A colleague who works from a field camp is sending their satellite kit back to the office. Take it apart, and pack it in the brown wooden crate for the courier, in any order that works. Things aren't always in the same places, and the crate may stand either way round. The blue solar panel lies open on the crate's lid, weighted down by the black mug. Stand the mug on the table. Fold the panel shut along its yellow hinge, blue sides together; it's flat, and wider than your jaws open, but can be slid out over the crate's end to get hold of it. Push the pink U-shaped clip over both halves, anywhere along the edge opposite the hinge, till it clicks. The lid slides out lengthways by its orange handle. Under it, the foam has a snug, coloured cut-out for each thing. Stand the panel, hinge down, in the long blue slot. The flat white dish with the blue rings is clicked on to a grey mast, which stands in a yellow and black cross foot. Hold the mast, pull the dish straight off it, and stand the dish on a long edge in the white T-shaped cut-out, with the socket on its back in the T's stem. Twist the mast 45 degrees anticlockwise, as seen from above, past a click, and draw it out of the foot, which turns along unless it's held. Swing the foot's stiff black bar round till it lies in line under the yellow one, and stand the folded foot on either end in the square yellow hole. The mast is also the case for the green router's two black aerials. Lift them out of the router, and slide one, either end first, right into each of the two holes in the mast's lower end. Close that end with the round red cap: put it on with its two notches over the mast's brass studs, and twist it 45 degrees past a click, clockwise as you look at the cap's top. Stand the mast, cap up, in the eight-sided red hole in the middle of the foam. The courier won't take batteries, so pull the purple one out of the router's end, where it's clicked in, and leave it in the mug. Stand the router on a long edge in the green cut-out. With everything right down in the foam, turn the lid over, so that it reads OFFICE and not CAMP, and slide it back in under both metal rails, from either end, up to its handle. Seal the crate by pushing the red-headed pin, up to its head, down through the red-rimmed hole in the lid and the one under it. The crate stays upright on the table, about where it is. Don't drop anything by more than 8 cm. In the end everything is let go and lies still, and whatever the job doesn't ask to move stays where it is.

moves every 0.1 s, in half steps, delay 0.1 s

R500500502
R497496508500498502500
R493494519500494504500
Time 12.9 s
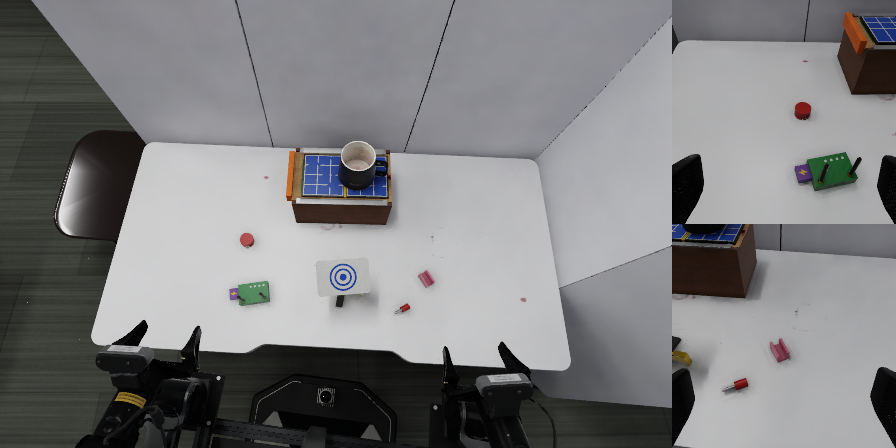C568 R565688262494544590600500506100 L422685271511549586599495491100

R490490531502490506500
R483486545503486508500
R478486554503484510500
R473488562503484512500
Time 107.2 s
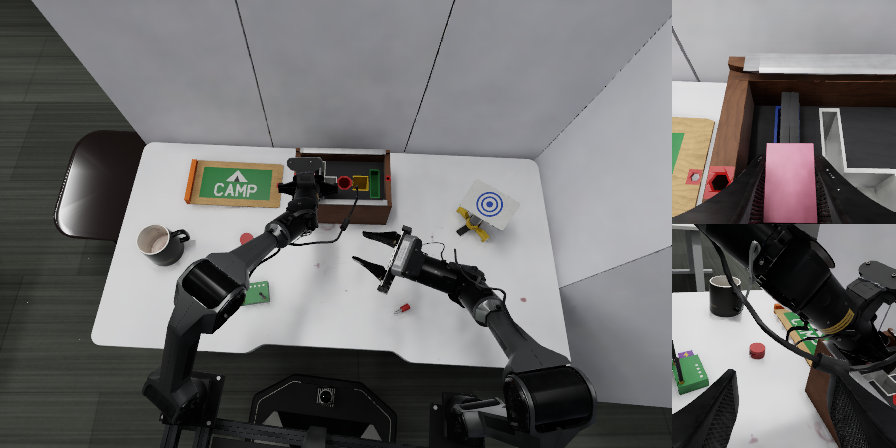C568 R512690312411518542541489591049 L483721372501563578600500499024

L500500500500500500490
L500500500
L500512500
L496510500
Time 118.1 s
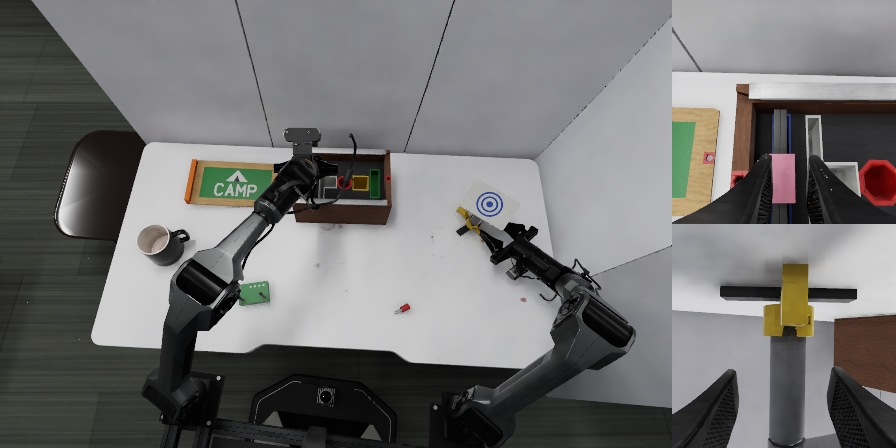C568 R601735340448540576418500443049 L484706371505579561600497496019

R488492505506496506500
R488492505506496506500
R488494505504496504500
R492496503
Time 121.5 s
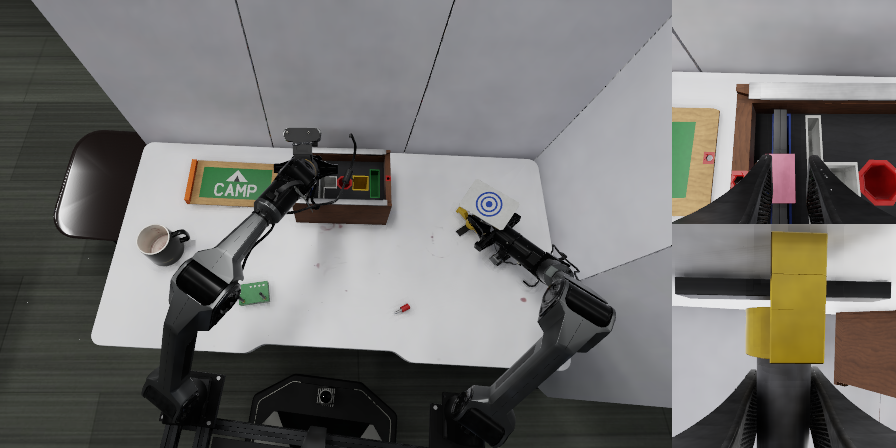C568 R593736350445535576419501441025 L484705371505579561600497497019

R496416496501498486490 L590482387472476450508
R490386495506496475490 L597482370466474446508
R473366490513494461490 L586484365462472451508
R455364485515492453490 L578484362458470453500
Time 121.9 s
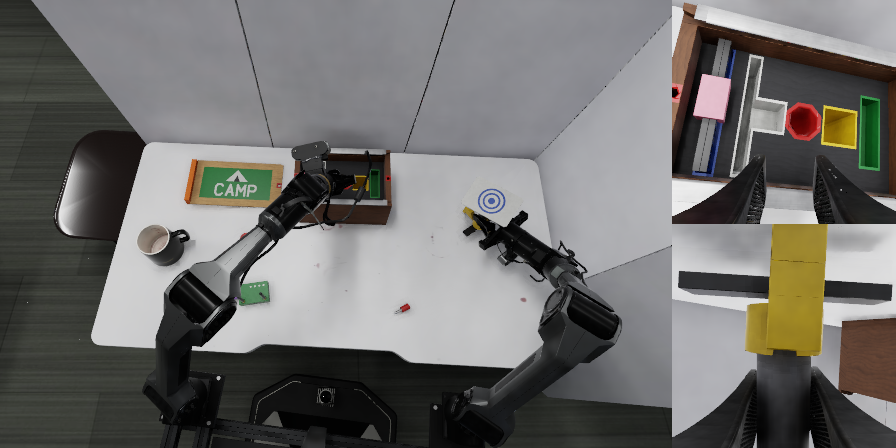C568 R595729348453546576418509444025 L498702354519583552595472510028

R436390471510490441490 L568488367457472459500
R425414459505490433490 L561490371457474463500
R418452446499488428490 L552498386460476469500
R413478438496488424490 L547506398464478475500
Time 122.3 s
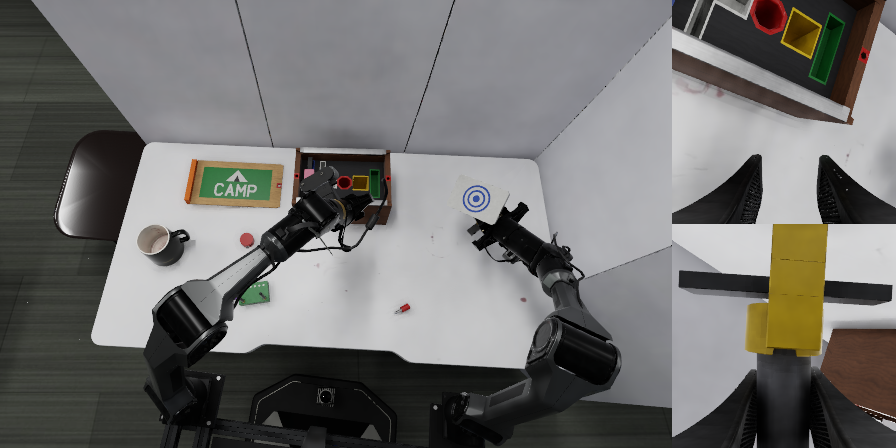C568 R587716343470560574428537442025 L510698333533586538583455531031

R419504436496488422490 L537524435473484484500
R429518437496488422490 L534538465483490489500
R442516448504486421490 L521530488492496495500
R451510462510482421490 L512524497494498496500
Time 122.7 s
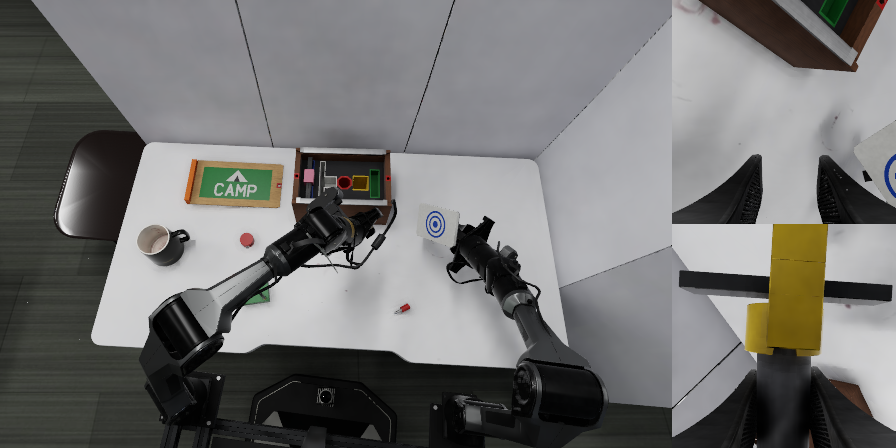C568 R574720330495573568454559434025 L516700323538587531576451544031

R453490485524480424490 L506518498
R448472504533478427490 L504514498
R432452523545476434490 L502514498
R418440532552472438490 L502514500
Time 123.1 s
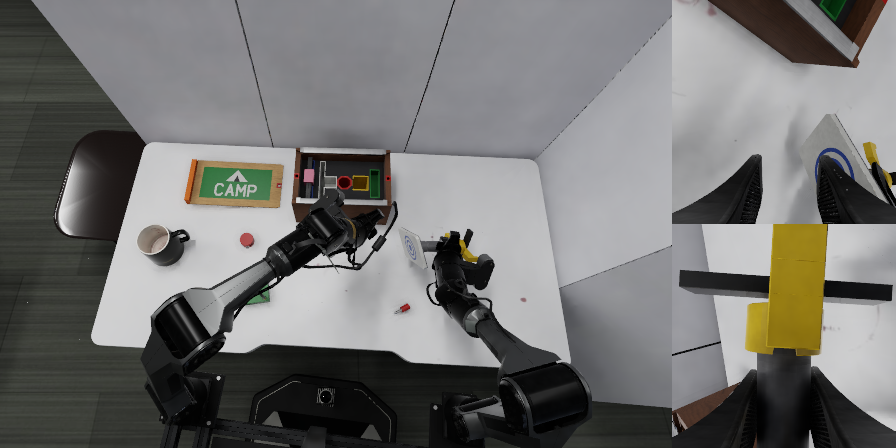C568 R567722325518563575493577437025 L517701323539587530575451545031

R395426540562468449490 L502512500
R377414541569464457490 L500508500
R408430531550474476490
R447450520529484492490
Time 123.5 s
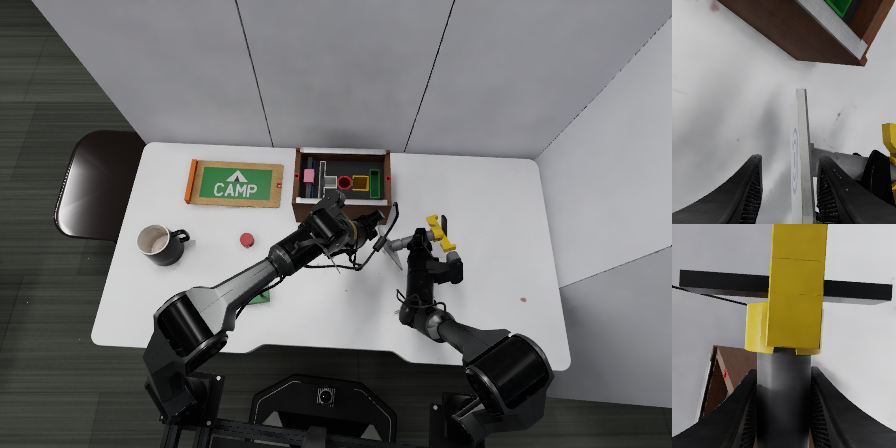C568 R549713330517530594531589466025 L517703322539588529575452546031

R477466516516494501490
R487476513510498503490
R487478513508498503490
R487476513508496503490
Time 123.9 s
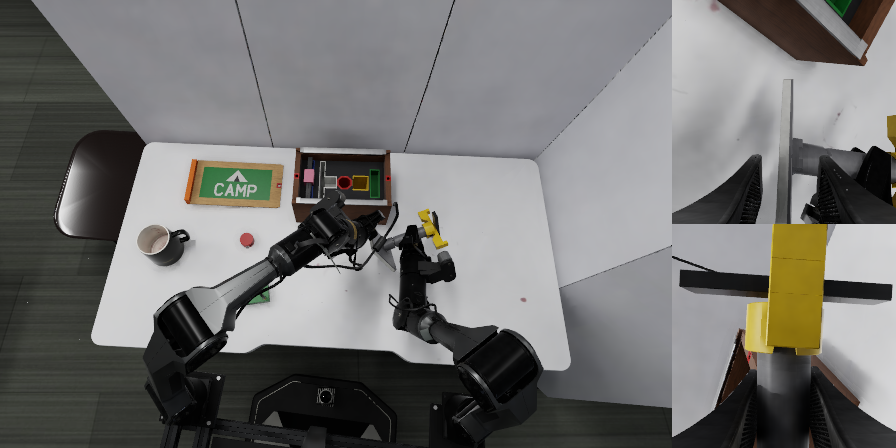C568 R548712330516527595533589469025 L517703322539588529575452546031

R489480511508498503490
R492486507506498502490
R496490504
R498496502
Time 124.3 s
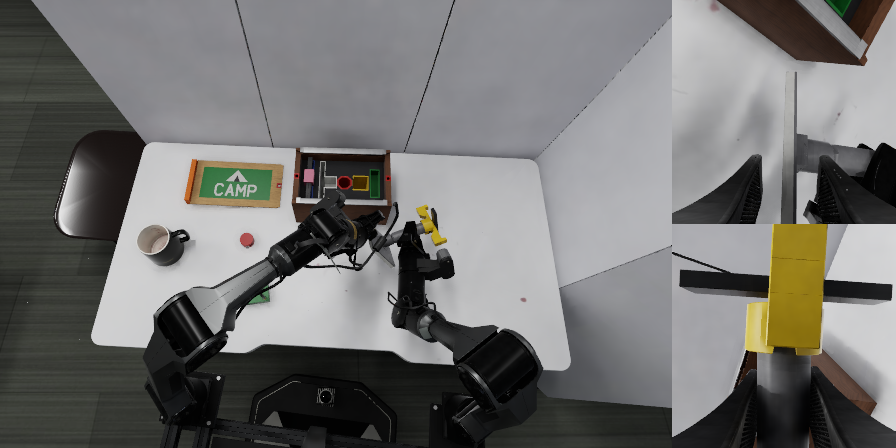C568 R547710332515524596532591472025 L517703322539588529575452546031

hold
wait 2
L503512510498504496500
L505524518493506490500
L510534523493506490500
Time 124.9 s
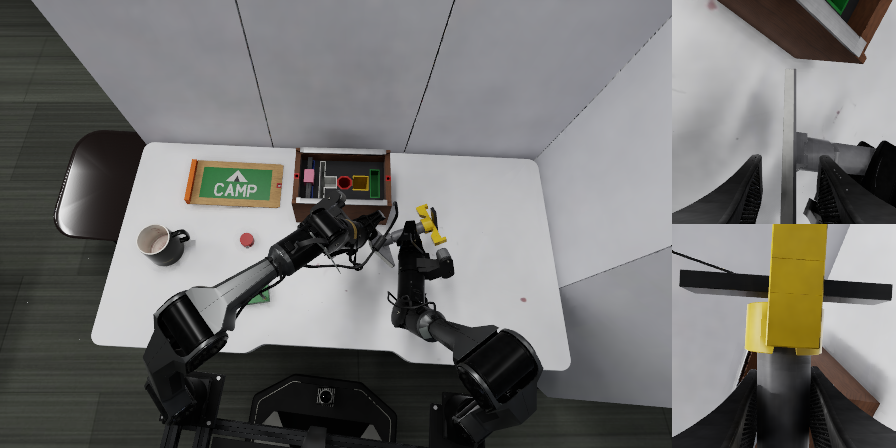C568 R547709332515524596532591473025 L518703323541587527575451545031

L514540523493506490500
L519540519496504494500
L523538514
L517522511
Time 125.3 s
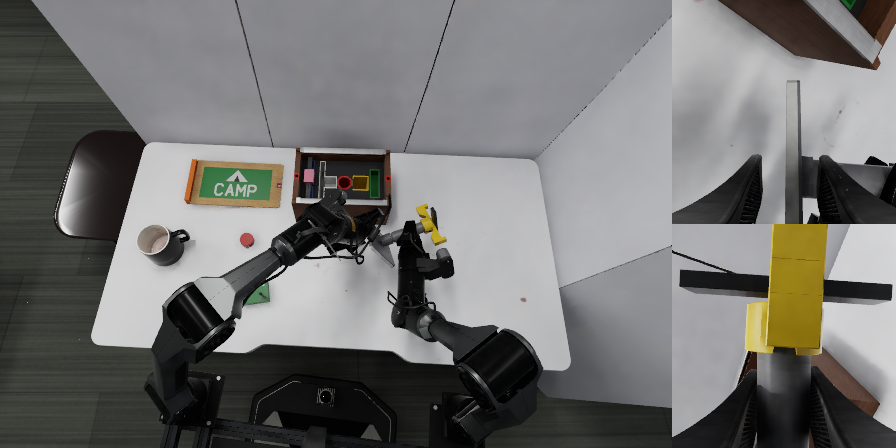C568 R547709332515524596532591473025 L520712326545587522574450545031

L511506507
L508494505
L506490506
L504492506502500496469
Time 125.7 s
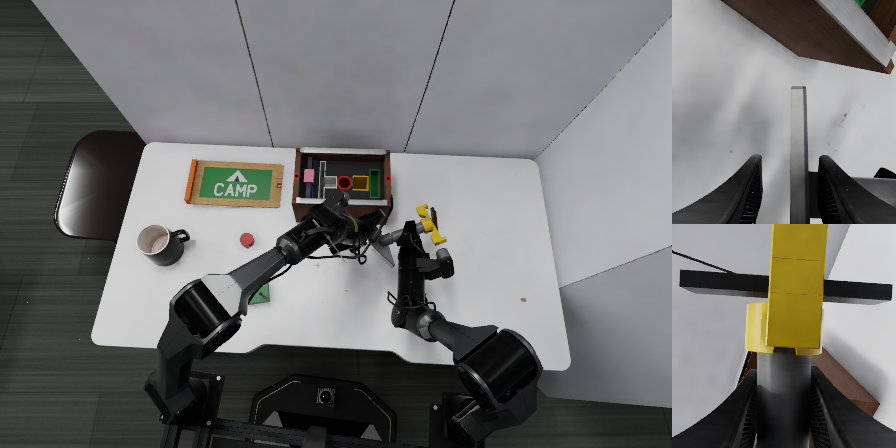C568 R547709332515524596532591473025 L520714326545587522574450545031

L504494504502500498469
L504494502502500498484
L500498500500500500492
L500498502500500500492
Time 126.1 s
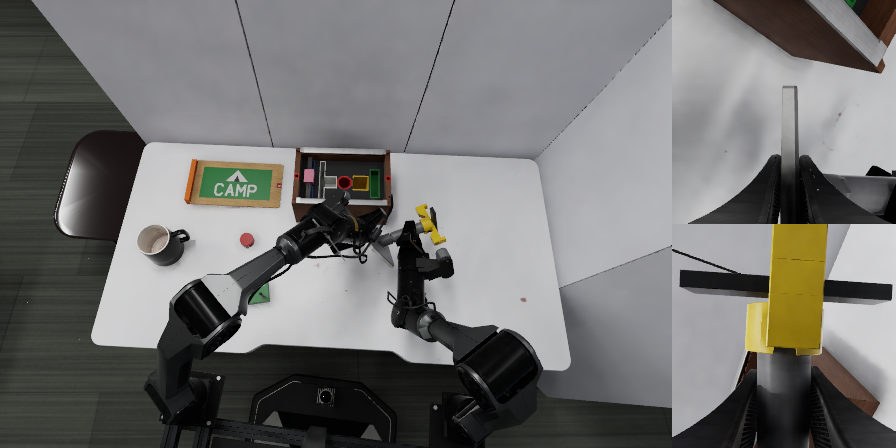C568 R546709332514524596532591473025 L521713327546586523574449545009

L500498502500500500492
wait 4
R524488502504508502490 L477526494495502510492
R546474505510518503490 L455554485490504521492
R557468506512522505490 L445566482486504527491
R567464505514526505490 L434576477482504531491
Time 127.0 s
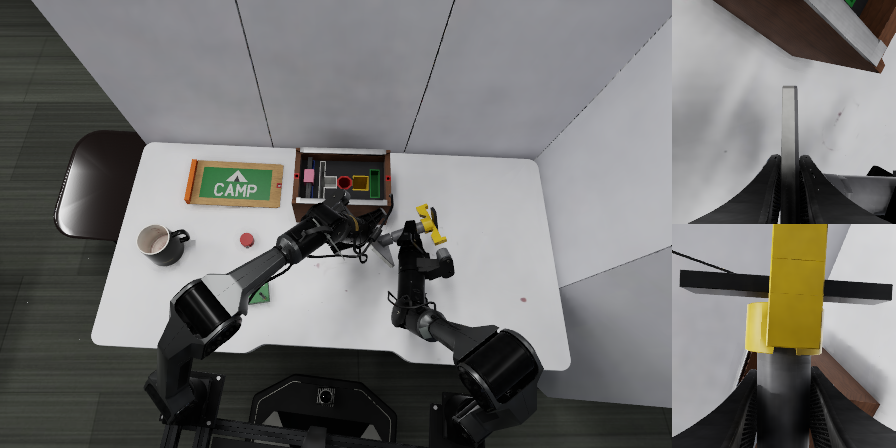C568 R547709332515524596532591473025 L521713327546586522574449544009

R567462505516526505490 L430580475482506533492
R546466503514518503490 L440570476484508529492
R528486500506512504490 L467534488491502515492
R524496498502510504490 L482510495494498504492
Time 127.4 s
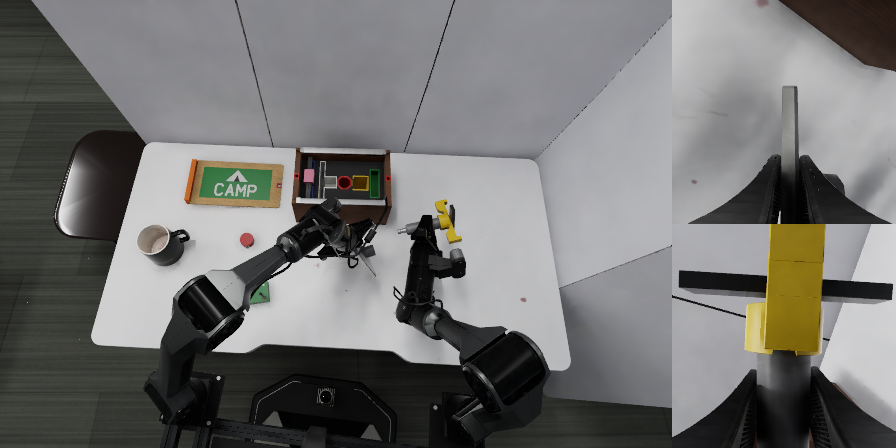C568 R555704333526516595527594477025 L512724324532594513582465546009

R522496496500508502490 L483510493494498504492
R522496496500508498490 L479516492495498508492
R514500497500504496490 L481516487495502508492
R510502497498502494490 L483516485497506510492
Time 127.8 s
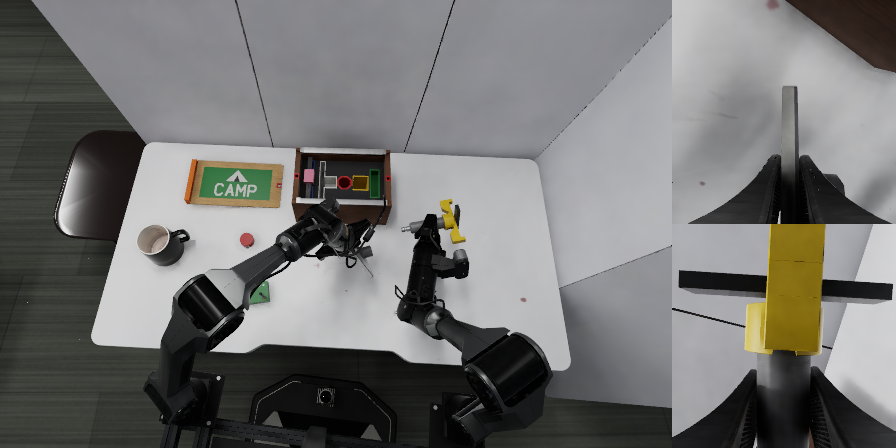C568 R558702333528515595525594478025 L510725324531594512582467547009

R494512500494492494490 L501490492504502496492
R480522501488484495490 L518464503511500483492
R470530502484476495490 L533440512518496471492
R464538499480472496490 L543418517521494462492
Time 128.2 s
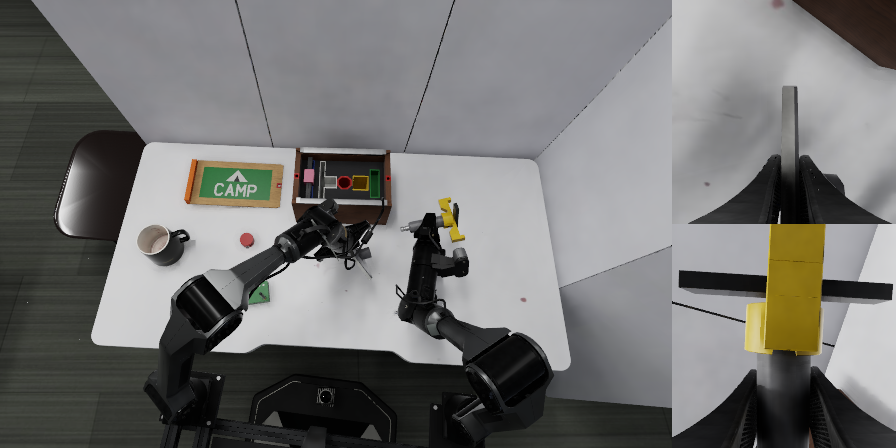C568 R556702334525515596527594478025 L511724323533593514581465546009

R476534496484480495490 L531438510516496473492
R490526495488490497490 L518464503509498485492
R500520494492496499490 L506486496504500494492
R504518494492498501490 L503494492
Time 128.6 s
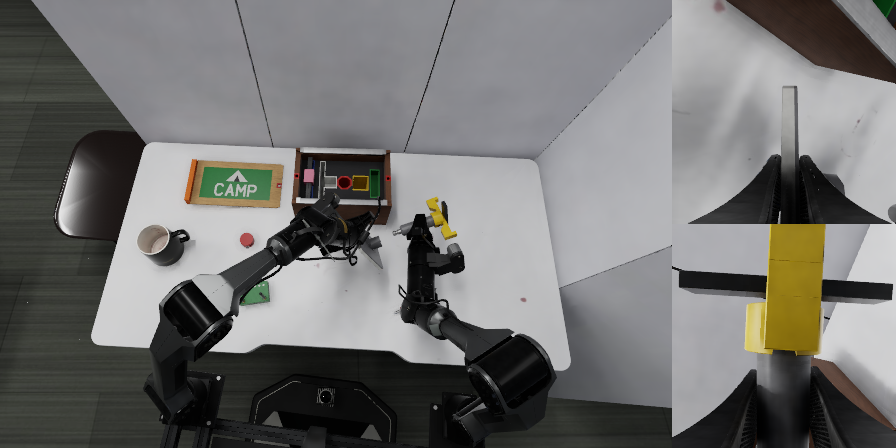C568 R552705334515520597531592476025 L515716326544587522575451545009

R504516494492500501490 L503492492
R504516494492500499490 L504490494
R504514496 L504490496
R506510496 L504492496
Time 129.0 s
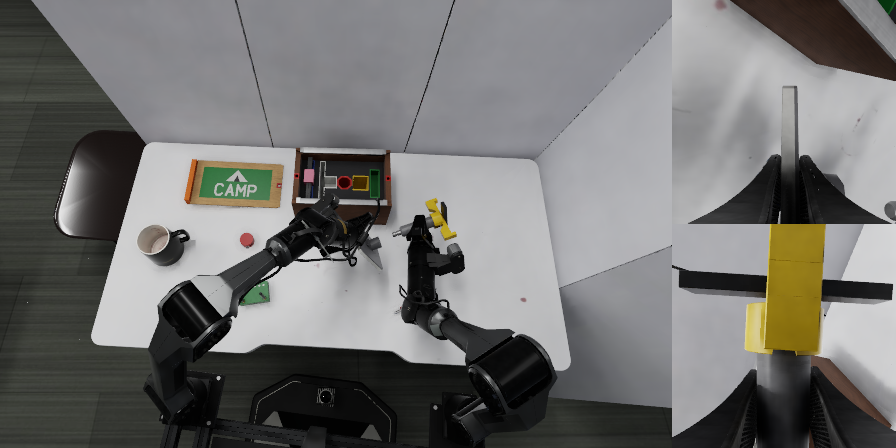C568 R552706334515522596531592475025 L515716326545587522574450545009

R504506498 L502496498
hold
hold
hold
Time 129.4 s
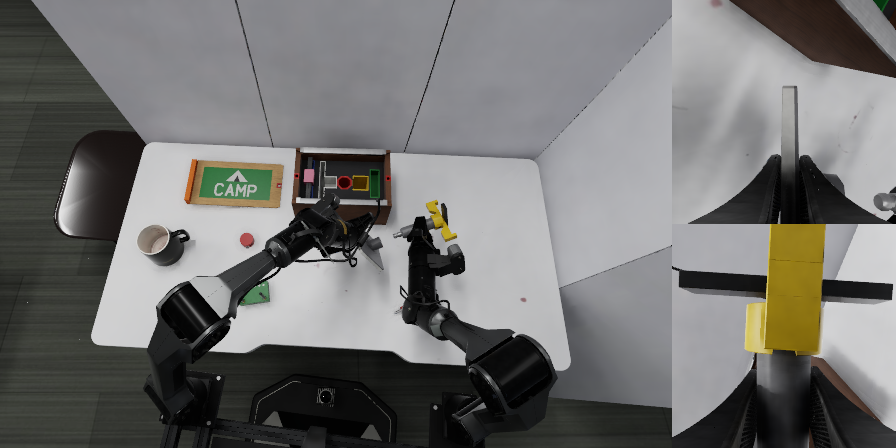C568 R552707334515523596531591473025 L515715325545586522574450544009

hold
hold
L486454499515514507491
L472408500527526514491
L455388517542532527492
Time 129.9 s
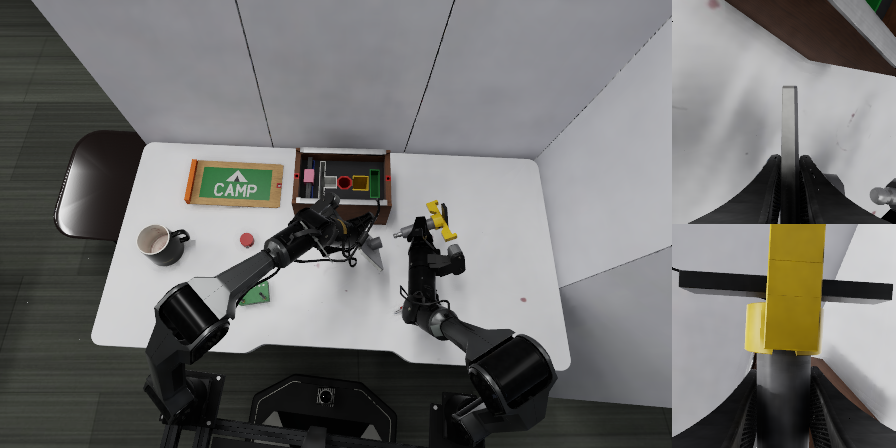C568 R552707333515523596531591473025 L514710325545586524577449538009

L447388538551532534491
L441410567555524542492
L438430587556518548492
L442452609556510552492
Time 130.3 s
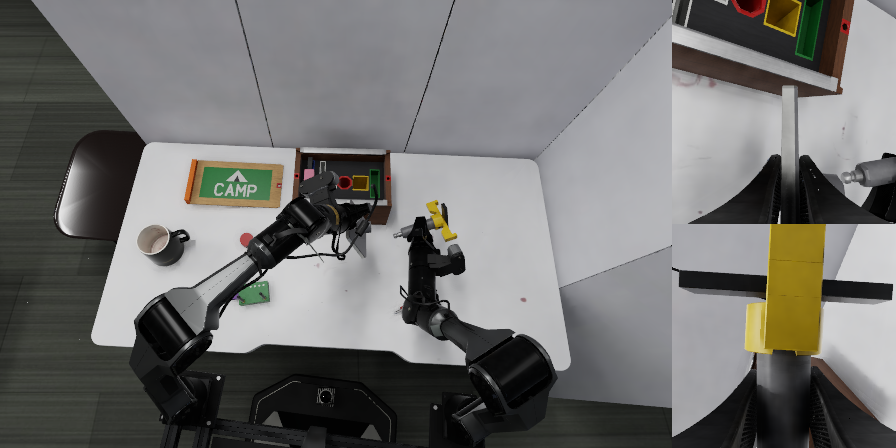C568 R552707333515523596531591473025 L508694332537584540589455512009

L443470627554506554492
L446494636550500558492
L446508638549498561492
L445518624542494557492
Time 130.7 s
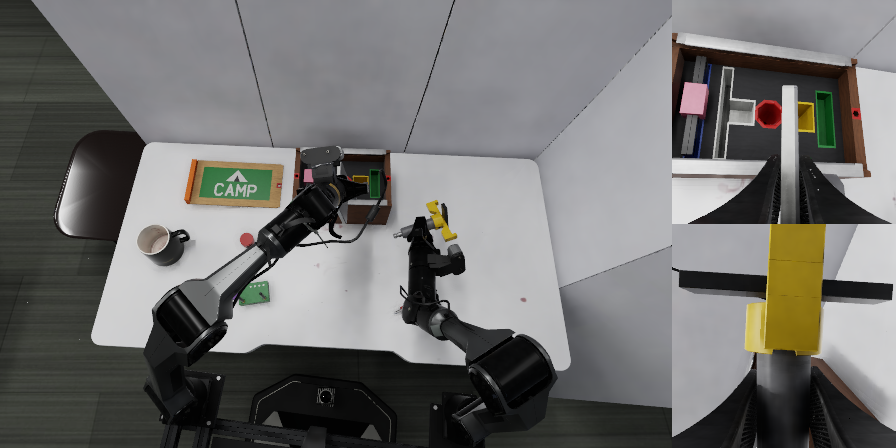C568 R552707333515523596531591473025 L501688351518575563598480496009

L448522610536494551492
L452524586527494542492
L455524568521492537492
L467530543514494523491
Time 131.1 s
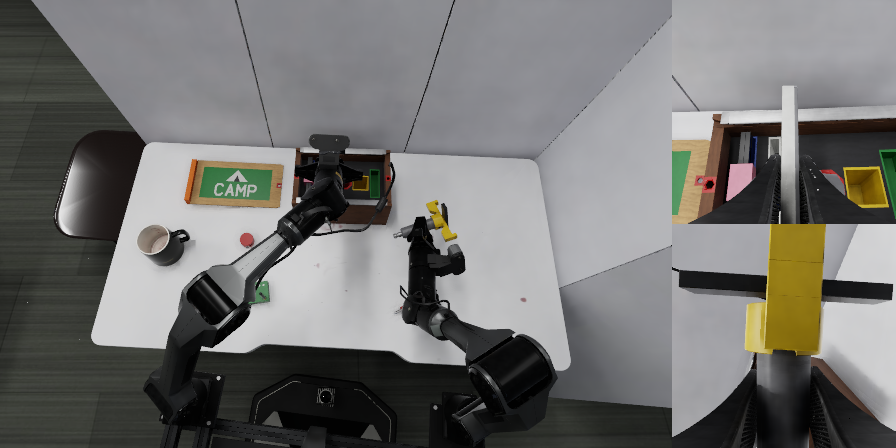C568 R552707333515523596531591473025 L495693366499565576600507495009

L476536526509494513492
L483526515504494506491
L487516513
L487508511
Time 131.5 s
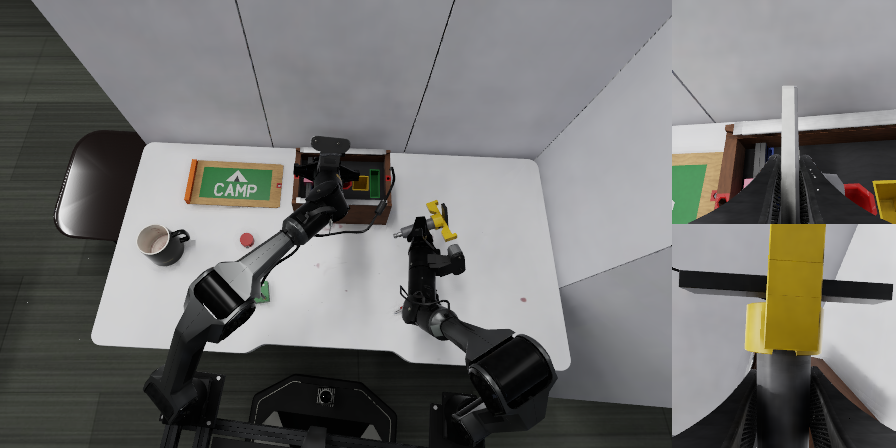C568 R552707333515523596531591473025 L493697369494562579599514496009

L487504511
L487504511
L487504511
L489504509
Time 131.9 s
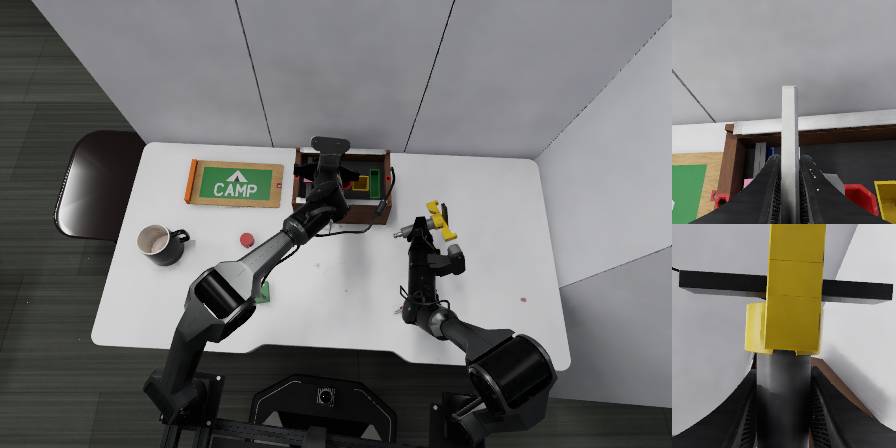C568 R552707333515523596531591473025 L493698370493561579599515497009

L492502507
L496500502
hold
hold
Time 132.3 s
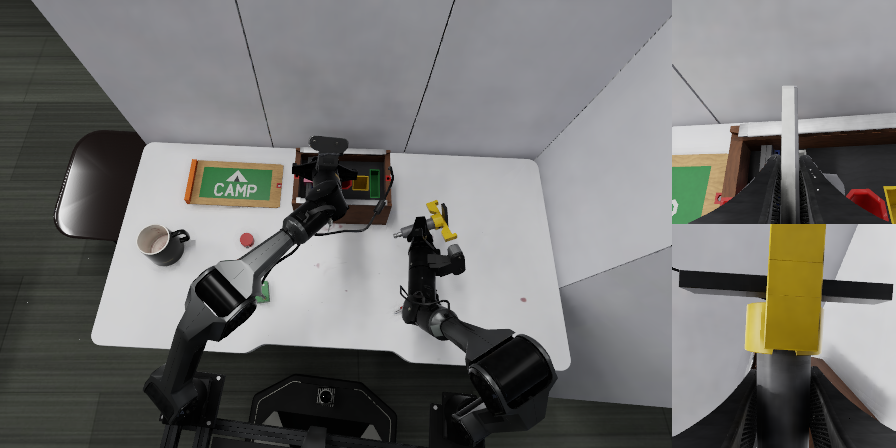C568 R552707333515523596531591473025 L492698371492561579599516498009

hold
L500504500
L500510498
L500516498
L500520498
L502522498
L502522498
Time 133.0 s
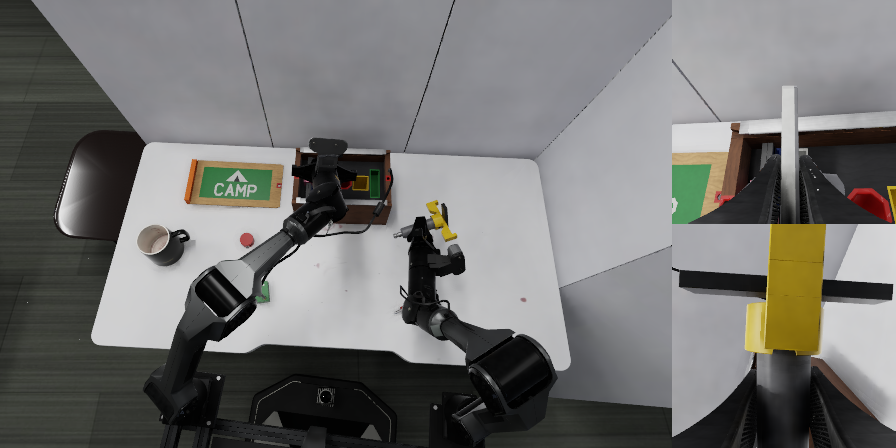C568 R552707333515523596531591473025 L491700371491561579599516499009

L502522498
L502524498
L502524498
L504524498498502502492
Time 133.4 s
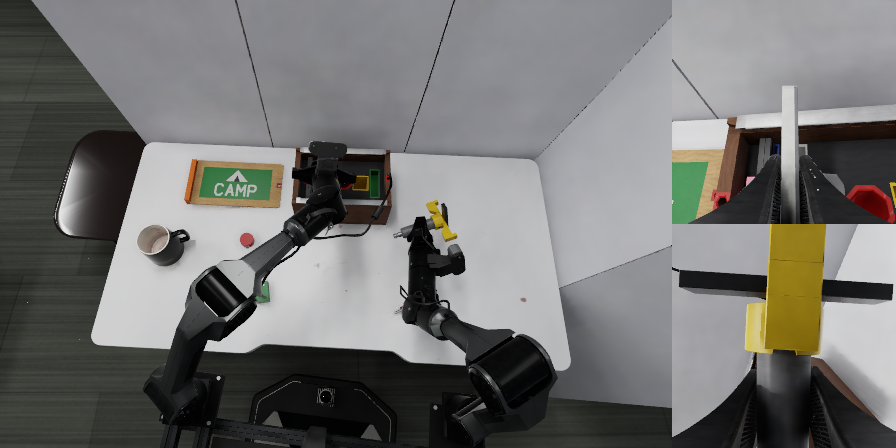C568 R552707333515523596531591473025 L491703370492560579599515499009

L504524498
L502524496
L502522496
L502520498
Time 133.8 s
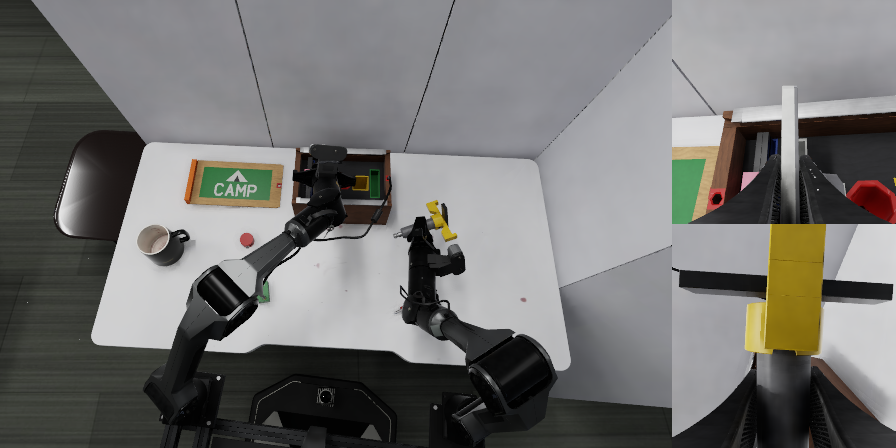C568 R552707333515523596531591473025 L491706370491561579599516498009

L504520498
L504522498
L504524498
L502526500500502500492
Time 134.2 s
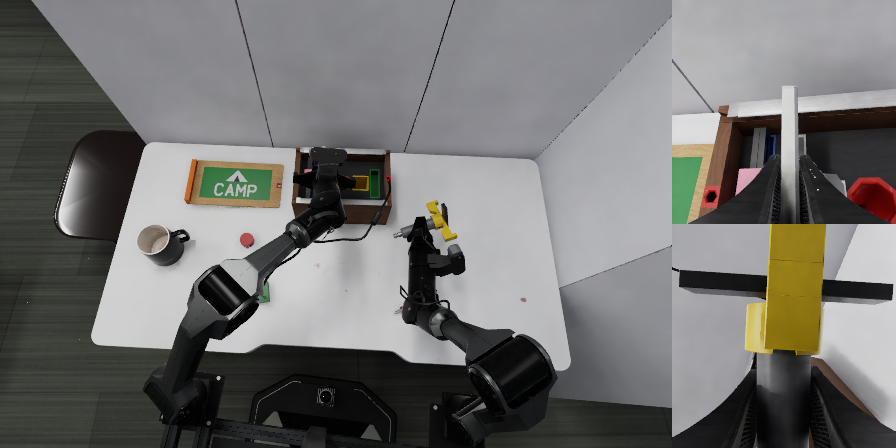C568 R552707333515523596531591473025 L491708371491560579599516498009

L502528498
L502532498
L500500500500500500491
L500500500
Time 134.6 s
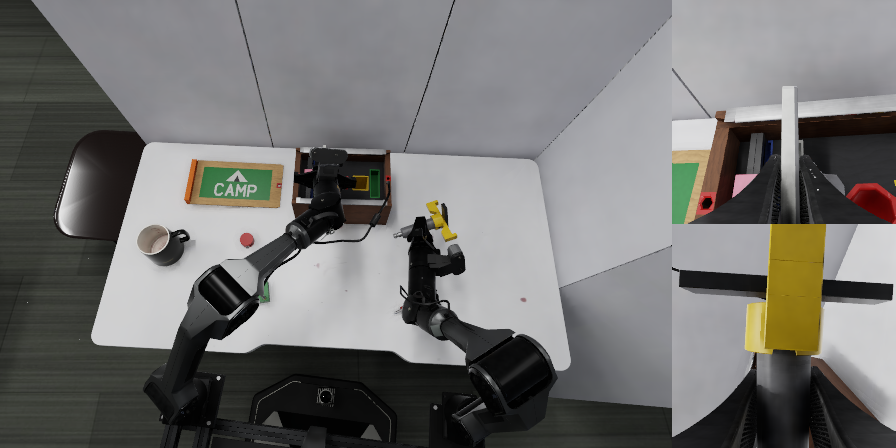C568 R552707333515523596531591473025 L492708371493558581599515498009

L500504500
L500504498
L506504498
L512502495
L514502495
L514504495
